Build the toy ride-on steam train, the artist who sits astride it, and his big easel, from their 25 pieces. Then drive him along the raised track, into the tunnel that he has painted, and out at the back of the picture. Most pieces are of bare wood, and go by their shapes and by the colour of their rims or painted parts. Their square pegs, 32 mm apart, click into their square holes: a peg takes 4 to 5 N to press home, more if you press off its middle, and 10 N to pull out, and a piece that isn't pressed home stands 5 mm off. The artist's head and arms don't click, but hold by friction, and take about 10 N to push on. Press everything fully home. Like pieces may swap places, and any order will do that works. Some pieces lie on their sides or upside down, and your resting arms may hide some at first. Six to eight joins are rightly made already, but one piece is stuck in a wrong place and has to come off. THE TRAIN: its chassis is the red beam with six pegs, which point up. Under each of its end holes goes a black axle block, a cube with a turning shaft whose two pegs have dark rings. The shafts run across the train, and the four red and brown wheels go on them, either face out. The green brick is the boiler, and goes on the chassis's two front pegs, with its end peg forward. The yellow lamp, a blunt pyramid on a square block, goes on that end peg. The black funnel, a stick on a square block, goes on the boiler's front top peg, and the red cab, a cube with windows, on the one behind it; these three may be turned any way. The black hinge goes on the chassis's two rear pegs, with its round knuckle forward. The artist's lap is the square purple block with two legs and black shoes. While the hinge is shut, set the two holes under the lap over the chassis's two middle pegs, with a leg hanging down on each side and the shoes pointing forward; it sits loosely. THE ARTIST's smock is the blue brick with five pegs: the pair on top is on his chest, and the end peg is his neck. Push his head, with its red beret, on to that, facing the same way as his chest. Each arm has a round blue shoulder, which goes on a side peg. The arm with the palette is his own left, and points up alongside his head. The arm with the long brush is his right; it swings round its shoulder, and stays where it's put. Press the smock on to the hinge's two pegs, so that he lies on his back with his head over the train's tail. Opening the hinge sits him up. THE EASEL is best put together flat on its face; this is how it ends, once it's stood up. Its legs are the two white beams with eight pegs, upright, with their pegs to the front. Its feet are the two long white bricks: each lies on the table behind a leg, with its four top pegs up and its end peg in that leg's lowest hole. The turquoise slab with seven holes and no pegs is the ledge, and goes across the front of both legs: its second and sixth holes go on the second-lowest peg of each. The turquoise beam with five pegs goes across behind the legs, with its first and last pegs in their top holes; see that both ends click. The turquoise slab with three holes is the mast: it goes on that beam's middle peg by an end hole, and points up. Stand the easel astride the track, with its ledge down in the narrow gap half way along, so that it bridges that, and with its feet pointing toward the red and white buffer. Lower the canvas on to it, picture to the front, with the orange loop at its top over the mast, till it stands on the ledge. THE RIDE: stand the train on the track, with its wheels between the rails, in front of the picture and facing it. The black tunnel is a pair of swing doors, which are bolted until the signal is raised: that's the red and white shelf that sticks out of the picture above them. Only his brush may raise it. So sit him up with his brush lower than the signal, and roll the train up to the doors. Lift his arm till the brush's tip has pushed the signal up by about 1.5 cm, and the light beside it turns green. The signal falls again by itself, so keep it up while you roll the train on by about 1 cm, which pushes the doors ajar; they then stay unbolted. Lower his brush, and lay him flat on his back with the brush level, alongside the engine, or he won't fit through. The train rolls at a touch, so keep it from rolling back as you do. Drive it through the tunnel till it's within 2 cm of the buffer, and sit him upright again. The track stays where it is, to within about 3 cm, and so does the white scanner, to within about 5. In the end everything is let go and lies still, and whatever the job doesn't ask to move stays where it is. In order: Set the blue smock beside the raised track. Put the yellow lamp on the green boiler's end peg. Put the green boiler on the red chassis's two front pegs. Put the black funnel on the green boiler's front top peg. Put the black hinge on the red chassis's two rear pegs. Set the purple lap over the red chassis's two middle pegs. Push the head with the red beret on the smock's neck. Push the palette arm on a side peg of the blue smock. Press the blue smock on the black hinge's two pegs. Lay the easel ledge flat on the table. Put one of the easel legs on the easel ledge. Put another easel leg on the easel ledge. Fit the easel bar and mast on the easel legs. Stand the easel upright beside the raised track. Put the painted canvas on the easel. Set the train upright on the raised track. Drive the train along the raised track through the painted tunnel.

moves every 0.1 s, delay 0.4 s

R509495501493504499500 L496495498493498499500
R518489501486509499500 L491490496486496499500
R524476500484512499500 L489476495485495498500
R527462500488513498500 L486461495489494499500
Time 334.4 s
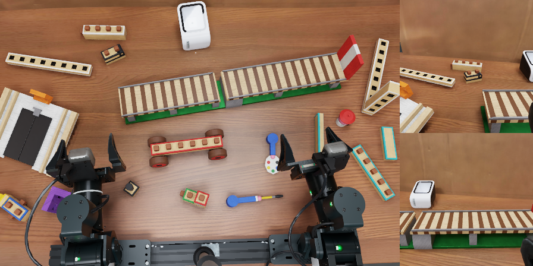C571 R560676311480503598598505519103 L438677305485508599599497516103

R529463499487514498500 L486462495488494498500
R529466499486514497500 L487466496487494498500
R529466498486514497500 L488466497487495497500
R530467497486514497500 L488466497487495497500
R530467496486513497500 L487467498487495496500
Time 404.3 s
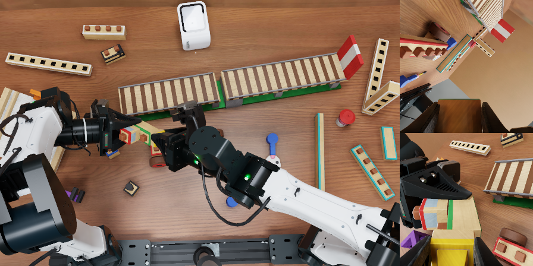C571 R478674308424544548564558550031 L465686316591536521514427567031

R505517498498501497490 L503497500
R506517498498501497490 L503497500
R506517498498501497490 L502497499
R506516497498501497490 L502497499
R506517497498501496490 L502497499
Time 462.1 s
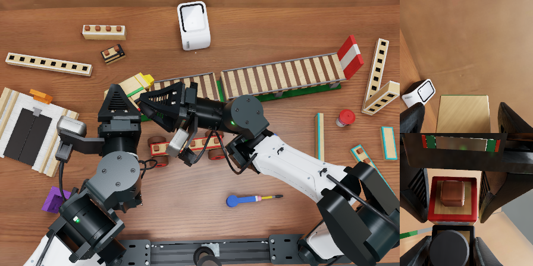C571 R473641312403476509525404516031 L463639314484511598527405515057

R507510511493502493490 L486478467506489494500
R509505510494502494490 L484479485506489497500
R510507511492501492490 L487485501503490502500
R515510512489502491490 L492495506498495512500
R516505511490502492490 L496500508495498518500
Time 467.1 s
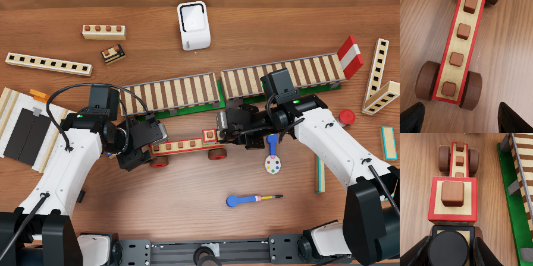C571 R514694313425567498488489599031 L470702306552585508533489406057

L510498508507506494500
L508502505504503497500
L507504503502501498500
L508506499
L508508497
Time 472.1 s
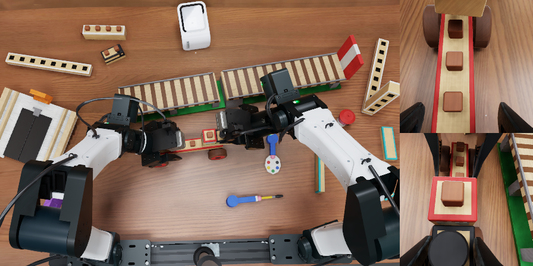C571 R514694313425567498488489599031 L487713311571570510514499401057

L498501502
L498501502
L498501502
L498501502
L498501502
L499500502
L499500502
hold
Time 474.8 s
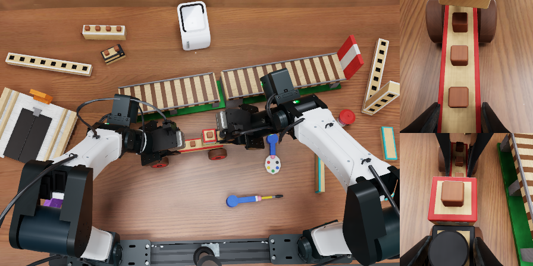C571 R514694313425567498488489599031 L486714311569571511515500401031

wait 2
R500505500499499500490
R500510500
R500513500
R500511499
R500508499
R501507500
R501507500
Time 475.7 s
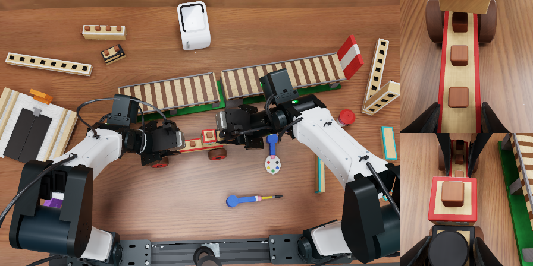C571 R514697313426567497487490599031 L486714311569571511515500401031

R500507500499500499490
R500506501
R499506502
R497506503500500499490
R498506503
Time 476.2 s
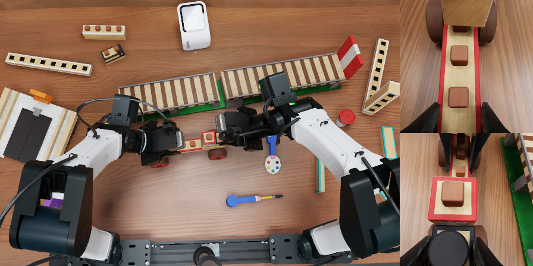C571 R513699313425566497487490599031 L486714311569571511515500401031

R500506502
R501504501
R501503501
R501503501
R501503501
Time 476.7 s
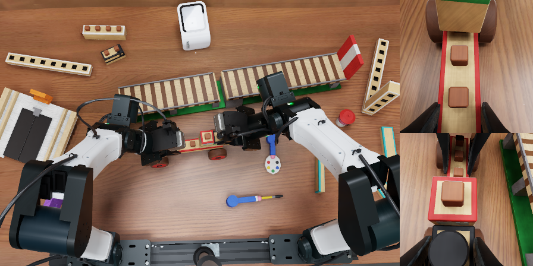C571 R512700314425566497486489598031 L486714311569571511515500401031

R501502501
R501502501
R501502501
R501502501
R501502501
R501502501
R501502501
R501502501
R501502501
R501501501
R501501501
R501501501
R501502501
R501501501
R501501501
R501501501
R501501501
R501501501
R501501502
R506511501498501494490
R511521499496502488490
R516530498494503484490
R521539496493503480490
R526545495492503477490
R531551493491502473490
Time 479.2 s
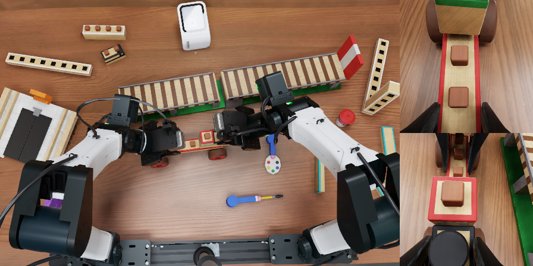C571 R512700314426567496487491599031 L486714311569571511515500401031

R536556491492501469490
R541561489492500467490
R541560489494500468490
R541560488495501469490
R543563487495504467490
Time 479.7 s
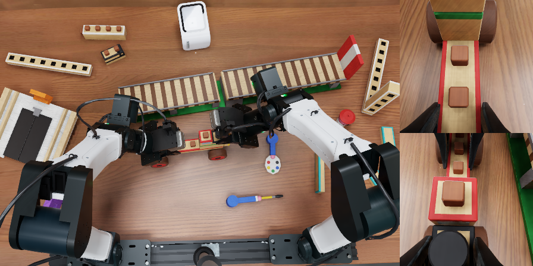C571 R512702315429570491486499599031 L486714311569571511515500401031

R543563487495505467490
R543562488495504467490
R543562487494504467490
R543562488494504468490
R543561488495504468490
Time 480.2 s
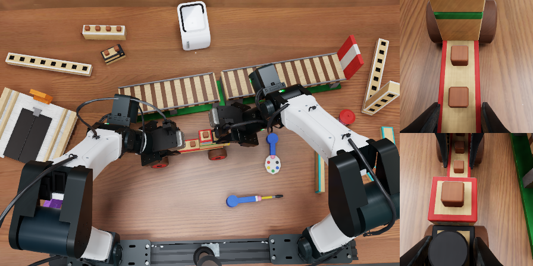C571 R512702315430571489485500599031 L486714311569572510516499401031

R543560488495504468490
R543561488495504468490
R543561488495504468490
R543561488495504468490
R543561488494504468490
R543562488494504468490
R543561489495504468490
R543560489495504468490
R500500500500500500490
hold
R502505498
R503506498
R503506498 L501500500500500499526
R503506499 L501500500500500499526
R503506499 L501500500499500499515
R503506499
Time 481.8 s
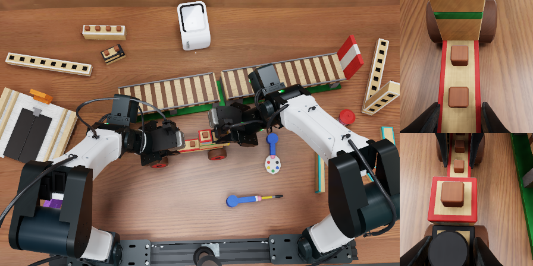C571 R511702315430571490485500599031 L486714311569572511516500401031

R503506499
R503506499 L500502498
R503506499 L500502498497499500500
R503505499 L500502498
R503505499 L500502498
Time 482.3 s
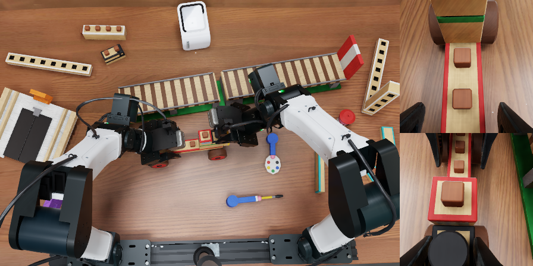C571 R511702315430571489485500599031 L486713312569571511514502401056

R503505499 L500503497497499500500
R503505499 L500503496497499500500
R503505499 L500503497497499500500
R503505499 L500503497497499500500
R503505499 L500503497497499500500
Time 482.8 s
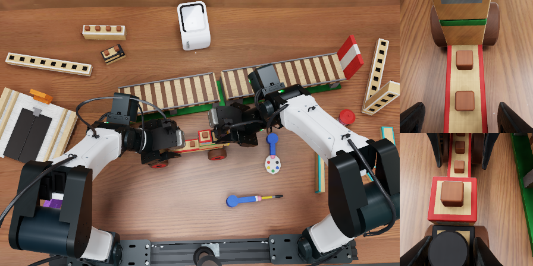C571 R511702315430571489485501599031 L486713312569571511514502401056

R503505499 L500503497497499500500
R503505499 L500503497497499500500
R503505499 L500503497
R503505499 L500503497
R503505499 L500502498
R503505499 L500501498
R503505499 L500501498
R503505499 L500501498
R503505499 L500501498
R503505499
R503505499 L500501498
R503505499 L500501498
R503505499 L500501498
R503505499
R503505499
R503505499
R503505499
R503505499 L487487497
R503505499 L474474495
R503505499 L465458502505500500500
R504505499 L462448510512501500500
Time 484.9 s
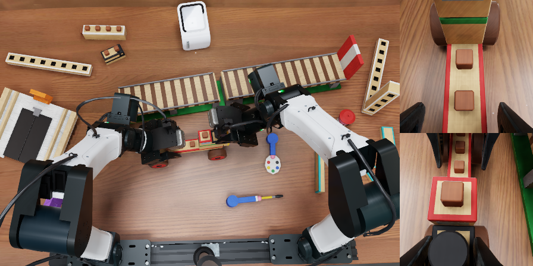C571 R511702315430571489485501599031 L486714312569571511515501401056

R504505499 L471458526514501500500
R504505499 L479470541514500500500
R504505500 L484480547511499500500
R504505500 L483488544506498500500
R503505500 L481490544504497500500
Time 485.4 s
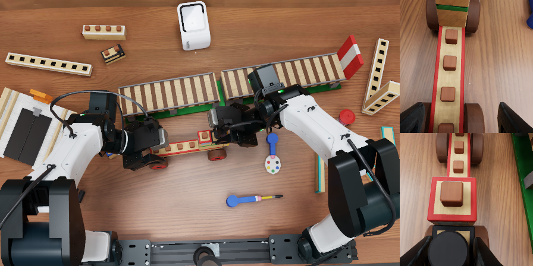C571 R511702315430571489485501599031 L474702309569572507518492402057

R503505500 L480489545504496500500
R504505499 L479490545505495500500
R504505499 L478491544505495500500
R504505500 L477492543504495500500
R504505500 L475494542503495500500
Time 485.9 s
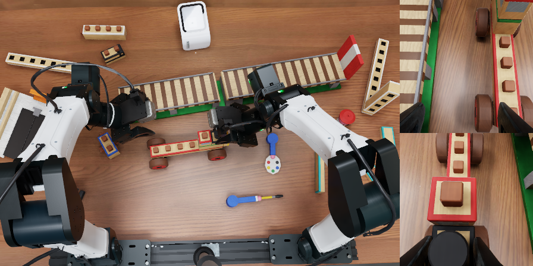C571 R511702315430571489485501599031 L468697326568571514521499402057

R503505500 L473496542503494500500
R503505499 L472497542503494500500
R504505499 L471499540503494500500
R504505499 L470500539503494500500
R503505500 L469501538502494500500
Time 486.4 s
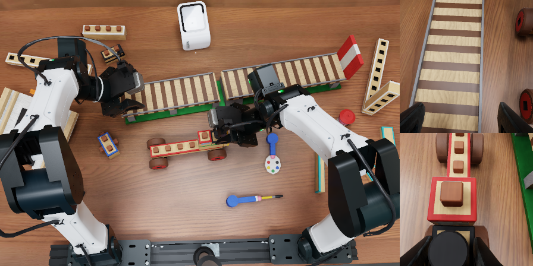C571 R511702315430571489485501599031 L460696343567571521528502404057

R504505500 L467502537502494500500
R504505499 L466504537503493500500
R504505500 L466506535503493500500
R504505499 L464508533502493500500
R503505499 L463509531502493500500
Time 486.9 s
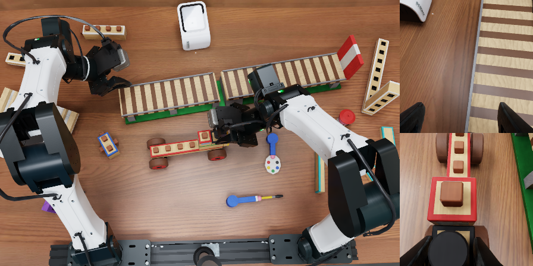C571 R511702315430571489485501599031 L450697358566571527534504406057

R504505500 L462511530502493500500
R504505500 L461513527502493500500
R503505500 L462513524502493500500
R504505500 L466513520502494500500
R504505499 L470510516502495500500
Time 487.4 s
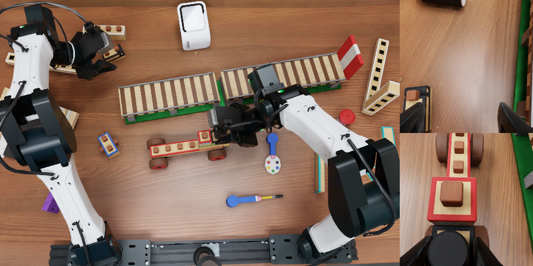C571 R511702315430571489485501599031 L437701372563570534542506409057

R503505499 L480506511501497500500
R504505500 L490507509
R504505499 L496508509500498500500
R503505499 L499510508
R503505499 L499511508
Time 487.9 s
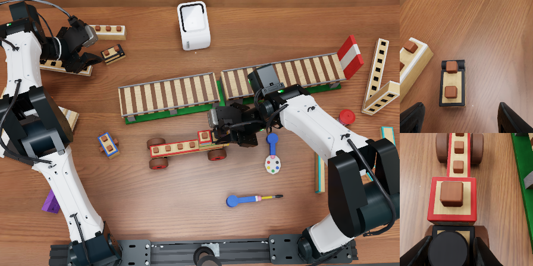C571 R511702315430571489485501599031 L426706379561570538547507412057

R504505500 L499510508500498500500
R504505499 L500509509
R504505500 L501509509
R503505499 L502508510501500501500
R503505500 L502506509
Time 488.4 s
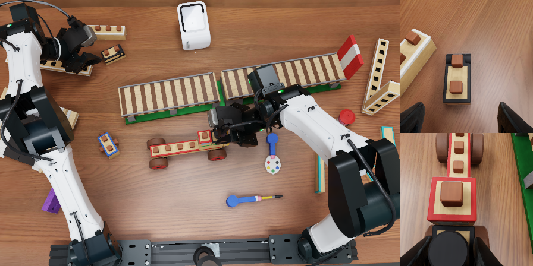C571 R511702315430571489485501599031 L426710380561570538549504413057

R504505499 L500505507
R504505500 L499503504
R504505499 L498502503
R503505500 L498502503
R503505500 L498502503
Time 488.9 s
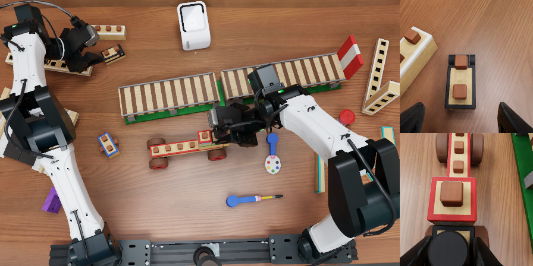C571 R511702315430571489485501599031 L427712382561570538550504413057

R504505500 L498502503
R503505499 L498502503
R503505500 L498502503
R504505500 L498502503
R503505500 L498502503
R504505500 L498502503
R504505499 L498502503
R503505499 L498502503
R503505500 L498502503
R504505499 L499502502
R503505500 L499502501
R503505500
R503505499
R504505499
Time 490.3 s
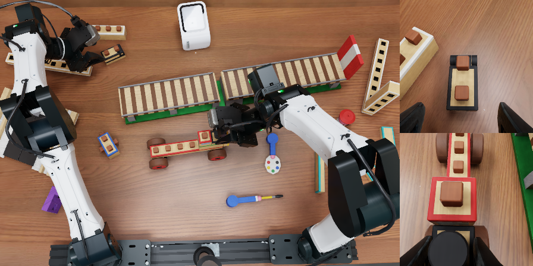C571 R511702315430571489485501599031 L427712382561569538550504413057

R504505499
R503505500
R504505499
R503505500 L507509505498500500500
R503505499 L514517508497500500500
R504505499 L513516506497500500500
R504505500 L514516505497501499500
R503505499 L511512506498500500500
R503505500 L509511507
R504505499 L507508505
R504505500 L507506504
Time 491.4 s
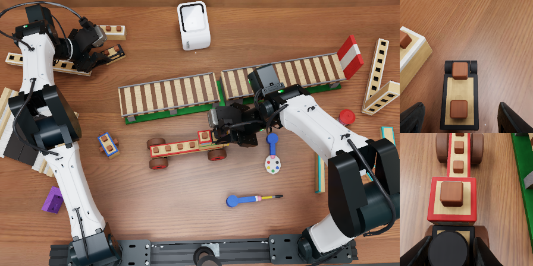C571 R511702315430571489485501599031 L431717385562570536549502413057

R503505499 L505505505
R503505500 L505506504
R504505500 L506508502
R504505499 L505509502498500499500
R503505500 L505508502
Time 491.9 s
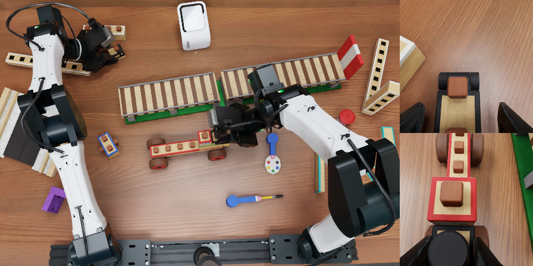C571 R511702315430571489485501599031 L435721387562570536549502413057

R503505499 L505507502
R504505499 L504504500
R504505499 L503500499
R503505500 L502499499
R504505499 L501498499
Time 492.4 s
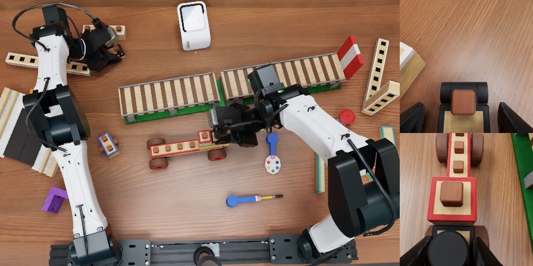C571 R511702315430571489485501599031 L436724389562570535549501413057

R503505499 L501498499
R503505499 L501498499
R504505500 L501498499
R504505500 L501498499
R503505500
R503505500 L501498499
R504505500 L501498499
R504505500
R503505499
R503505499
R504505500
R504505500
R503505499
R503505499
R504505500
R504505499
R503505500 L500499500500500500460
R503505499 L500499500500500500460
R503505500 L500499500501500501464
R504505499 L499498501501500501470
R503505499 L500499499500500500469
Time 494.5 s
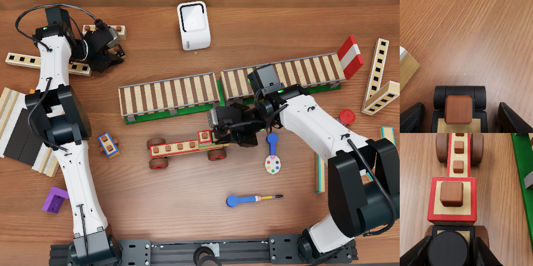C571 R511702315430571489485501599031 L437725389562570535549500413036

R503505500 L500499500500500500469
R504505499
R503505499
R504505499 L499498501
R504505499 L499498501
R503505500 L499498501
R503505500 L499498501
R504505500 L499498501
R503505499 L499498501
R503505500 L499498501
R504505500 L499498501
R503505499
R503505500
R504505499
R504505500
R503505500
R503505500
R503505500 L500485500502500501490
R503505500 L500470500504500501490
R503505499 L514454487505503500490
R504505499 L527441475505505500490
R504505499 L538436466506508500490
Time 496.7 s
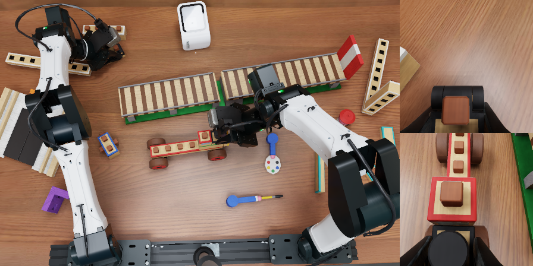C571 R511702315430571489485501599031 L437725389562570535549500413031

R503505500 L543439460506510500490
R503505499 L537456458505509499490
R503505499 L530471460504507499490
R504505500 L525479462503506498490
R504505500 L519485471502505498490
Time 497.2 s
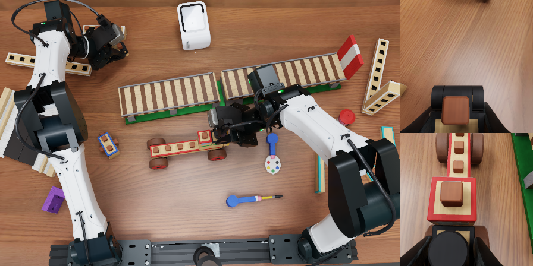C571 R511702315430571489485501599031 L447707379564570533544502410031

R503505499 L519484470502506498490
R503505499 L520484465503506498490
R504505499 L523483459503506498490
R504505499 L520483468504505498490
R503505499 L519485467504505497490
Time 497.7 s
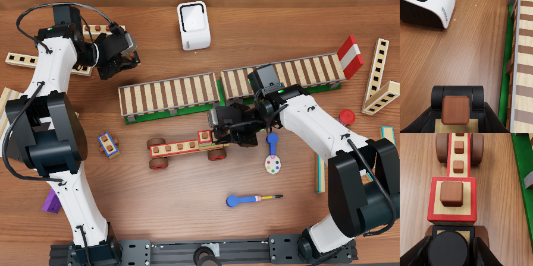C571 R511702315430571489485501599031 L456699366566570529538503407031

R503505500 L519490463503506497490
R504505500 L521492455502506497490
R504505500 L518492466503506498490
R503505500 L517493465503505498490
R503505499 L516497461503505497490
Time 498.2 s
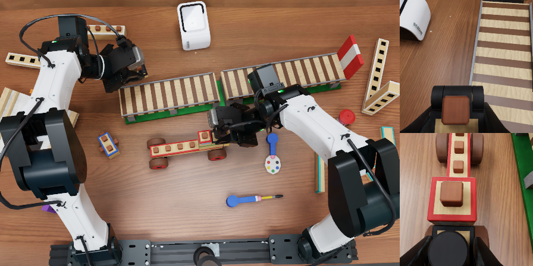C571 R511702315430571489485501599031 L462694353567569527533504406031

R503505499 L518499453502506497490
R503505499 L515498463502505497490
R504505499 L515499463502505497490
R504505500 L514503460502505497490
R503505500 L516506453502506498490
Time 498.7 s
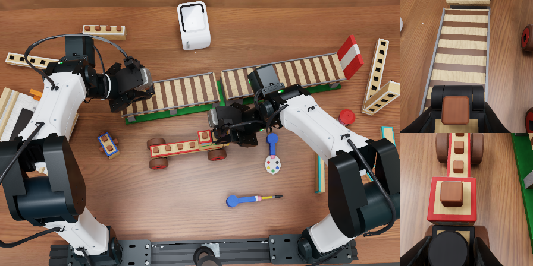C571 R511702315430571489485501599031 L468692338569568524528506404031

R503505499 L513504463502505498490
R503505499 L512505463502505497490
R504505499 L511509461501505497490
R503505499 L512511458501506497490
R504505499 L512509463502505497490
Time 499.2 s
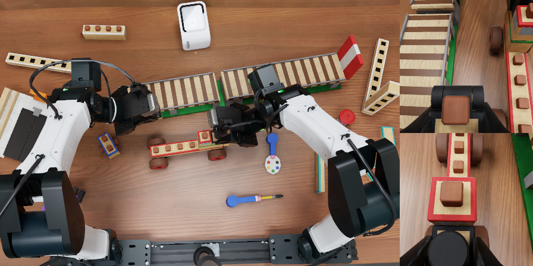C571 R511702315430571489485501599031 L473692324570568522523507403031

R503505499 L509506475502504497490
R503505499 L507511482500503498490
R504505499 L506516488500503498490
R503505499 L506519487499502498490
R503505499 L505519487499502498490
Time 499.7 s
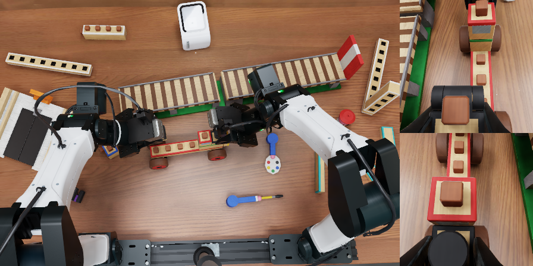C571 R511702315430571489485501599031 L476695312572567520519509402031

R503505499 L505518487498502498490
R504505500 L504517488497502498490
R503505499 L504517488497502498490
R503505499 L504518488497502498490
R503505500 L505518487497502498490
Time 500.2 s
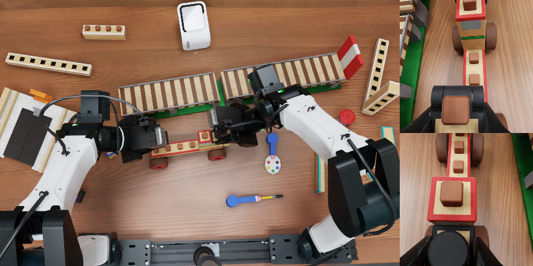C571 R511702315430571489485501599031 L477698311572566521518512402031

R503505499 L504515488497502498490
R504505500 L504512488496501498490
R504505499 L503510489497501498490
R503505499 L503510489497501498490
R503505500 L503510489497501498490
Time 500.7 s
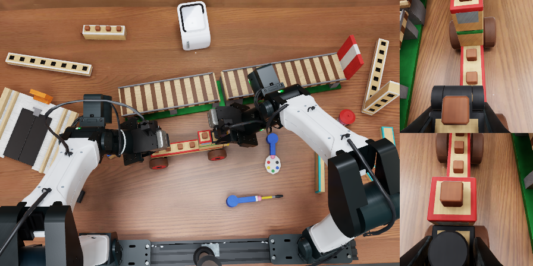C571 R511702315430571489485501599031 L478701311572566521517512402031

R503505500 L503509490497501498490
R503505499 L503509490497501498490
R503505499 L503509490497501498490
R504505499 L503509490497501498490
R504505500 L503509490497501498490
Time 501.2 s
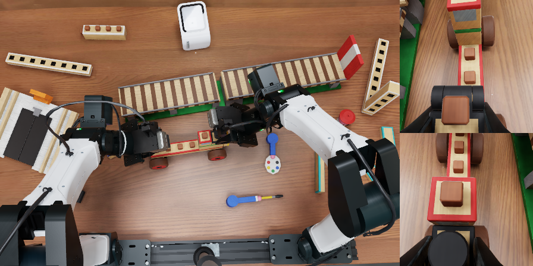C571 R511702315430571489485501599031 L478702310572566521517512402031

R503505499 L503509490497501498490
R503505500 L503507491497501498490
R504505500 L503504495
R503505499 L502501497
R503505500 L501501498
R503505499 L501501498
R503505499 L501501498
R503505500 L501501498
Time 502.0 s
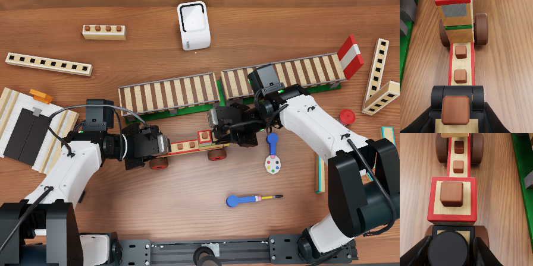C571 R511702315430571489485501599031 L478703308573566519517510402031

R504505500 L500501498
R503505499 L500501498
R503505499
R503505499
R504505499 L500506500
R504505500 L501510500501499500490
R503505499 L501510500
R503505500 L500508499
R503505499 L500507501
R503505500 L500507501
R504505499 L500507500498499501490
R503505500 L501505501
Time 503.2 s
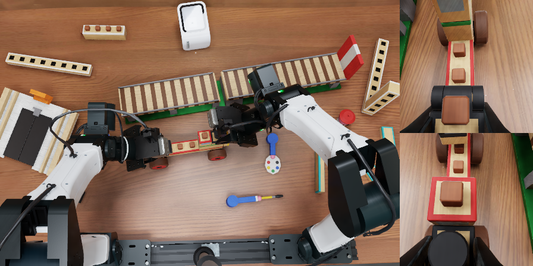C571 R511702315430571489485501599031 L479706308573565520516511402031

R503505499 L501504503
R503505499 L501504504
R503505499 L501503505499499502490
R503505499 L501503505
R503505499 L501504504
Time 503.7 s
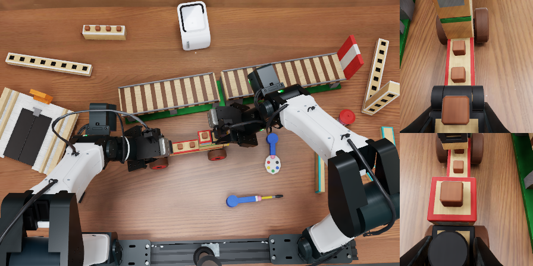C571 R511702315430571489485501599031 L479707308574564519516511402031

R503505499 L500504504
R503505499 L499504504
R503505499 L499504504
R503505499 L500504504
R503505499 L500504504
